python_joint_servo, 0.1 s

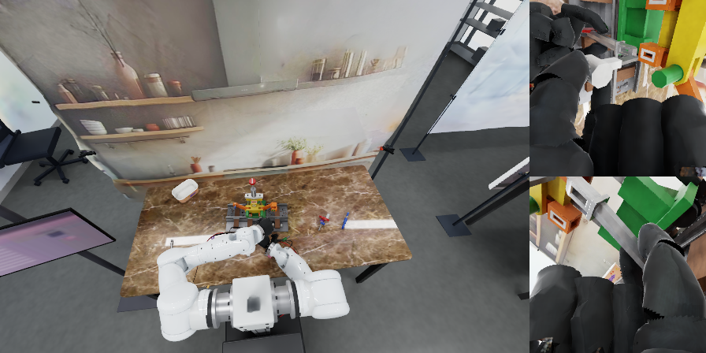R joints -87 -75 54 -69 149 29 3, 468 -36 74, 99 -11 -7, -12 -98 -13, 11, tips 17 -132 202, 20 -152 184, -24 -127 100, -12 -128 91, 9 -120 81. L joints 43 -63 -13 -115 82 -11 -53, 389 -44 170, 28 26 -92, 65 -76 -1, 17, tips -18 131 201, -11 150 191, -28 125 101, -16 123 93, 2 118 87. Camera -116 -40 1262, 62 -4 -79, -9 -100 -2
right.servo_j([-1.523, -1.310, 0.940, -1.203, 2.605, 0.500, 0.055])
right.gripper.move(0.011)
right.move_thumb(0.017, -0.132, 0.202)
right.move_index(0.020, -0.152, 0.184)
right.move_middle(-0.024, -0.127, 0.100)
right.move_ring(-0.012, -0.128, 0.091)
right.move_little(0.009, -0.120, 0.081)
left.servo_j([0.745, -1.099, -0.226, -2.010, 1.425, -0.186, -0.931])
left.gripper.move(0.017)
left.move_thumb(-0.018, 0.131, 0.201)
left.move_index(-0.011, 0.150, 0.191)
left.move_middle(-0.028, 0.125, 0.101)
left.move_ring(-0.016, 0.123, 0.093)
left.move_little(0.002, 0.118, 0.087)

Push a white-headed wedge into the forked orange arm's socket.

right.servo_j([-1.495, -1.337, 0.940, -1.140, 2.590, 0.537, 0.089])
right.gripper.move(0.000)
right.move_thumb(0.016, -0.133, 0.202)
left.gripper.move(0.000)
left.move_thumb(-0.019, 0.130, 0.201)
